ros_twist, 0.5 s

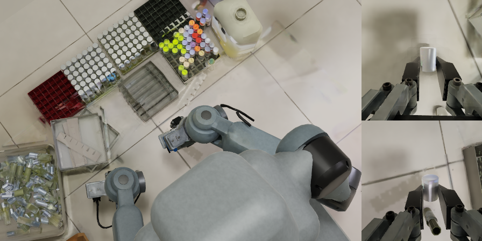R 261 -76 104, 19 20 -96, 97 -15 17, 18. L 256 183 41, 16 19 -97, 89 -45 6, 19. Camera 88 26 1659, 13 -9 -99, -60 -80 0

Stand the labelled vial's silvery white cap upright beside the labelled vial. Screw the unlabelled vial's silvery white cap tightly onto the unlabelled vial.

right_twist: {linear: {x: 0.004, y: -0.194, z: 0.016}, angular: {x: 0.98, y: -0.33, z: -0.48}}
right_gripper: {position: 0.004}
left_twist: {linear: {x: -0.035, y: -0.029, z: -0.028}, angular: {x: 0.06, y: 0.09, z: 0.27}}
left_gripper: {position: 0.004}
